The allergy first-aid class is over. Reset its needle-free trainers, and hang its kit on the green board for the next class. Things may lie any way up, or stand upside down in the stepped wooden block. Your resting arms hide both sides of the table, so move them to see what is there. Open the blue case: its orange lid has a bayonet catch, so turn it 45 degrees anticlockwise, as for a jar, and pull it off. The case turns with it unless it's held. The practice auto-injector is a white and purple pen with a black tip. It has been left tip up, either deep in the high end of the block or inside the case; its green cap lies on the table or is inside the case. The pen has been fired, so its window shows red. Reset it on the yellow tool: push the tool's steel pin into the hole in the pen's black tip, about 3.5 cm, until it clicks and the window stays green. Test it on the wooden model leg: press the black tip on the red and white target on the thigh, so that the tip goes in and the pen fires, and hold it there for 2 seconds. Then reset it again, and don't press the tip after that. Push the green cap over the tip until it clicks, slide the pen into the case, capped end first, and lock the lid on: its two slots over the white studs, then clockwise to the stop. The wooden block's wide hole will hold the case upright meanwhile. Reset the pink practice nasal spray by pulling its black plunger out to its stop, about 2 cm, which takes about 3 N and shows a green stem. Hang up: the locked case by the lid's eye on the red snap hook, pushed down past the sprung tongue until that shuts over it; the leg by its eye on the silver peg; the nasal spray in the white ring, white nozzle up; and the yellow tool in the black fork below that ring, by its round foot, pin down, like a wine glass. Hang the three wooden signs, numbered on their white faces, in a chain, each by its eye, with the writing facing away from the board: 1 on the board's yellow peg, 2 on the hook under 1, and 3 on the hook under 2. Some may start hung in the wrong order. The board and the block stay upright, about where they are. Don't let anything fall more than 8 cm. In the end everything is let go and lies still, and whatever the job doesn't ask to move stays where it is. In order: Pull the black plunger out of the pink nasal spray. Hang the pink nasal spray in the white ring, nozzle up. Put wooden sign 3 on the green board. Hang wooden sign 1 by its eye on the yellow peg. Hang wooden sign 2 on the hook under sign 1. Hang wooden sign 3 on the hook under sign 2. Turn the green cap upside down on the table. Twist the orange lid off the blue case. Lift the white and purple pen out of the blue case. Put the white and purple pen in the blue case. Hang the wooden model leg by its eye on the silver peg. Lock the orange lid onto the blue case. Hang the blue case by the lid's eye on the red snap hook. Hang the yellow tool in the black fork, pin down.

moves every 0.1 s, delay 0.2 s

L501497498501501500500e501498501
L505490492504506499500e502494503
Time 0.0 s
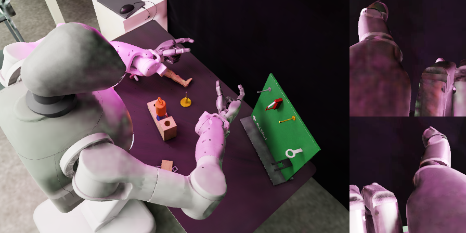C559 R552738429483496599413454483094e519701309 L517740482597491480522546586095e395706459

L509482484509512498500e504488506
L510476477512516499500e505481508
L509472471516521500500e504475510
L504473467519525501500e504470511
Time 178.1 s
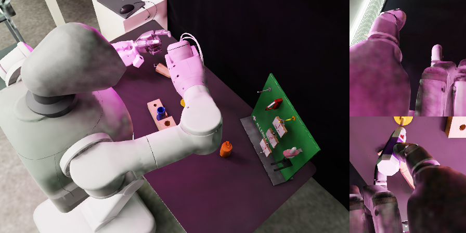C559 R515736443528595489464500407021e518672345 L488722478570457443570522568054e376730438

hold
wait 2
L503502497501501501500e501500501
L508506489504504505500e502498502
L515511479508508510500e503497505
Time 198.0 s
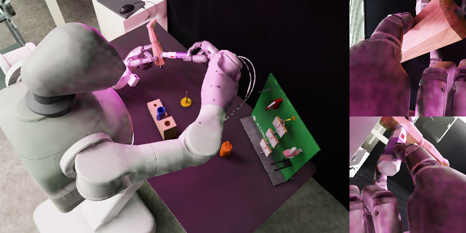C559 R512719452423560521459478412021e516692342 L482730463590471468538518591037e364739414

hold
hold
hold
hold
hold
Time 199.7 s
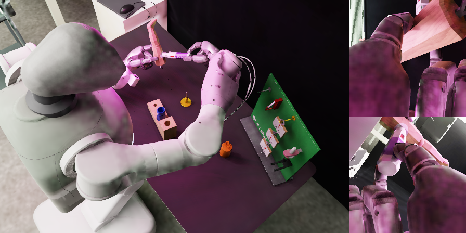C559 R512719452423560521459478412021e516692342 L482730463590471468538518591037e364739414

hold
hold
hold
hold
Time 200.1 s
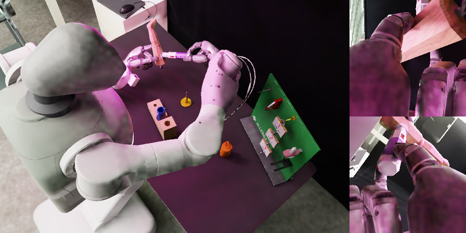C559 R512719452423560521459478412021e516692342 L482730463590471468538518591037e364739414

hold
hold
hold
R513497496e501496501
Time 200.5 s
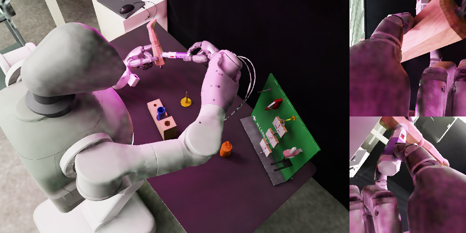C559 R512719452423560521459478412021e516692342 L482730463590471468538518591037e364739414

R537489487e502487503
R541486484e502485503
R519492493e501493501
R504498499
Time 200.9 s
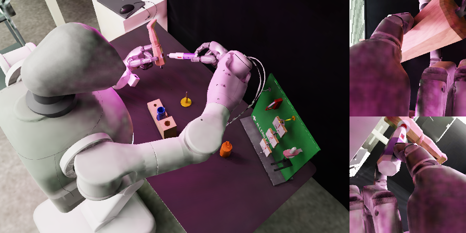C559 R521716449422560520459478411021e517689343 L482730463590471468538517591037e364739414

hold
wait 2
R497504500498499496490e501498500
R488514502492497486490e501493501
R481525502487494473490e501487503
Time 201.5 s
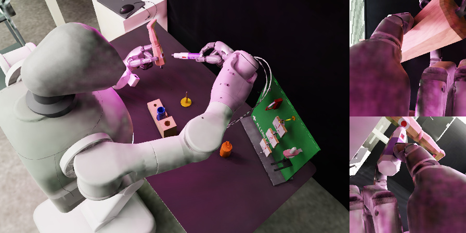C559 R523715448423561520459478411021e517687344 L482730463590471468538517591037e364739414

R480532499485492463490e501482504
R486533496485491456490e500479505
R494527492488491454490e500477505
R499518491493491456490e500477503
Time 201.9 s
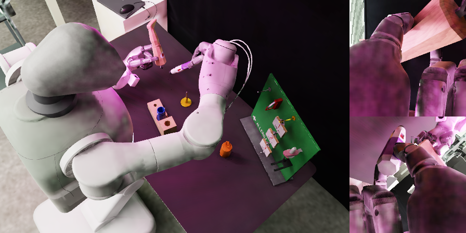C559 R516728447459591498458479412021e517681344 L482730463590471468538517591037e364739414

R502509492497491461490e499480502
R502503494499492470490e499485502
R501500497500495483490e499491501
R500499500501498494490e500497500
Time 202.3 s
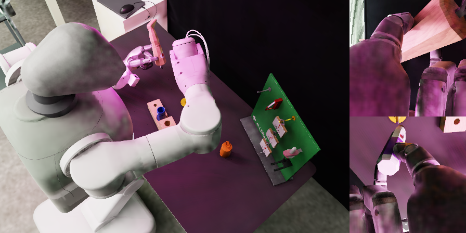C559 R516735444522597487462497407021e517672346 L482730463590471468538517591037e364739414

hold
hold
hold
hold
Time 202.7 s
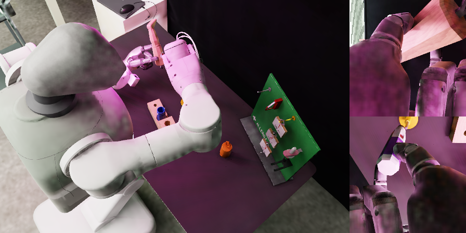C559 R516735443532594489465501406021e517671346 L482730463590471468538517591037e364739414

R500500499
R498501499
R497501499
R496501499
R497501499
R498500499
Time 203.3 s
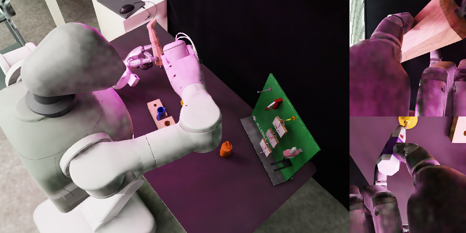C559 R515735443532594489465501406021e517671346 L482730463590471468538517591037e364739414

R498501499
R498503499
R499504499
R499503499
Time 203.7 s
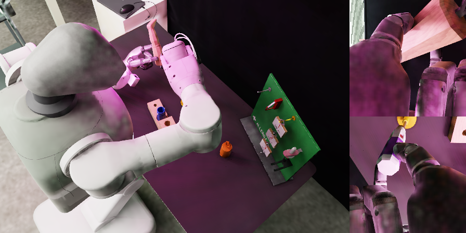C559 R514735443532594489465501406021e517671346 L482730463590471468538517591037e364739414

R499502500500500501490
R500503500
R499503500
R499503500
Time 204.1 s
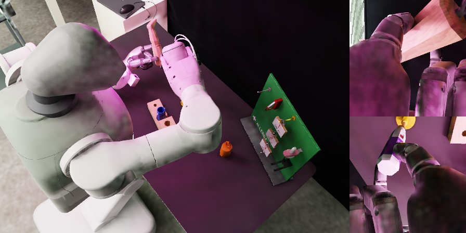C559 R514737443532594489465501406021e517672346 L482730463590471468538517591037e364739414

R500503500
R500503500
R499503500
R499503500
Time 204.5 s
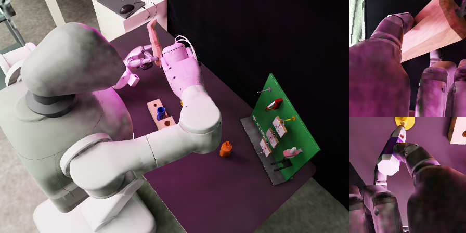C559 R514738443531594489465501406021e517672346 L482730463590471468538517591037e364739414

R500503500
R500503500
R500503500
R500503500
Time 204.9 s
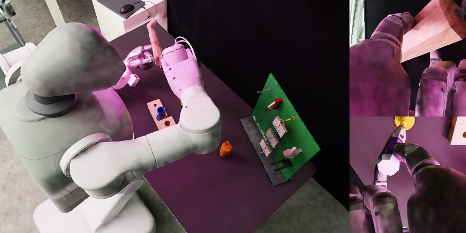C559 R514739443531594489465501406021e517673346 L482730463590471468538517591037e364739414

R499503500
R499503500
R500503500
R500503500
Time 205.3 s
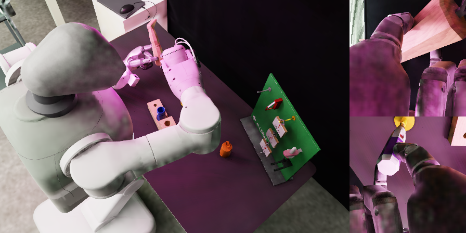C559 R514741443531594489465501406021e517674346 L482730463590471468538517591037e364739414

R500503500
R499503499
R499503499
R500504500
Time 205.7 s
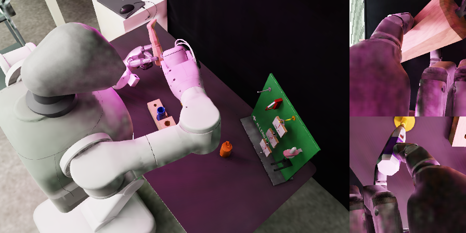C559 R514742443531594489465501406021e517674346 L482730463590471468538517591037e364739414

R500504500
R499503500
R499503500
R499503500
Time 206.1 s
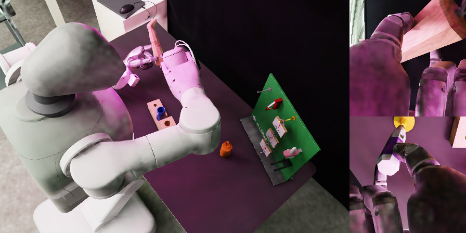C559 R514743443531594489465501406021e517675346 L482730463590471468538517591037e364739414

R500504499
R500504499
R500504500
R499502500
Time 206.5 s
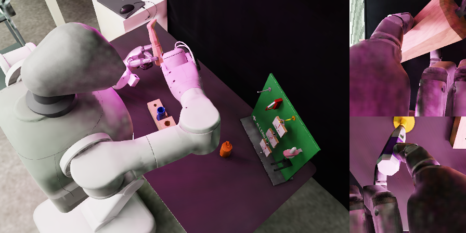C559 R514744443531594489465501406021e517675347 L482730463590471468538517591037e364739414

R499502500
R500503499
R499503499
R499502500
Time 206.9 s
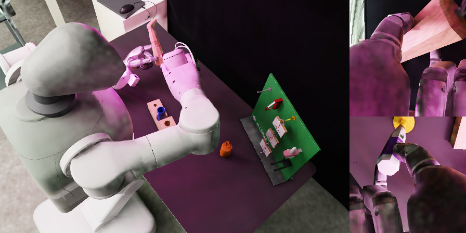C559 R514745443531594489465501406021e517676347 L482730463590471468538517591037e364739414

R500502500
R500502500
R499502499
R499503499
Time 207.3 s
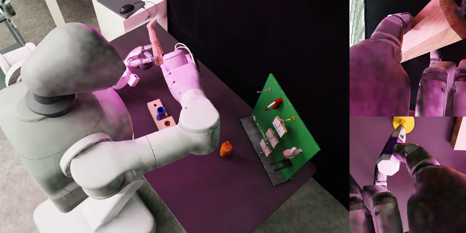C559 R514746443531594489465501406021e517676347 L482730463590471468538517591037e364739414

R499503500
R500502500
R500502499
R500500500
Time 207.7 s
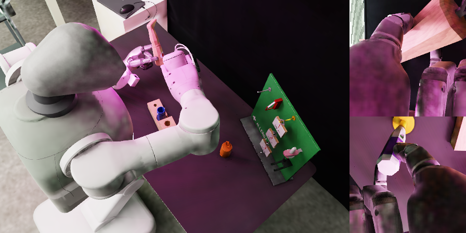C559 R514747443531594489465501406021e517677347 L482730463590471468538517591037e364739414

hold
hold
hold
R499486499
R499471499
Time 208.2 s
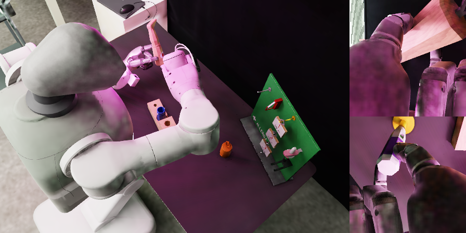C559 R514747443531594489465501406021e517676347 L482730463590471468538517591037e364739414

R501465500
R501465501
R500481501
R500496500
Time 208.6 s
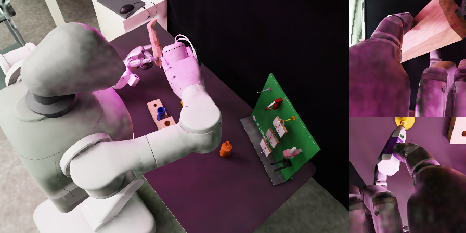C559 R514735443531594489465500406021e517672346 L482730463590471468538517591037e364739414

hold
hold
R506501496501500499490e502498495
R521505484501498498490e507493482
R538510468501495496490e512488466
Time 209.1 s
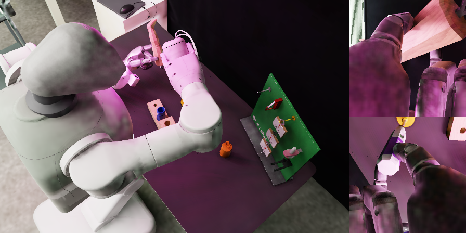C559 R514732442532594489465501406021e518669344 L482730463590471468538517591037e364739414

R547514453501494496490e513486453
R544518441500493499490e510485446
R535520435499491501490e506487444
R522519438499491503490e502492448
